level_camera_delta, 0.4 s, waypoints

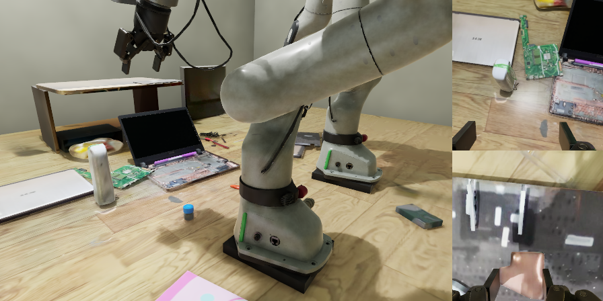R 343 344 1442, 1 100 -4, 99 -2 -15, 49. L -217 44 758, -35 89 30, 62 -2 78, 88. Camera 437, 0 32 95, 100 0 0

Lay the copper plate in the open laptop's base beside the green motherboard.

R364493380503493501460
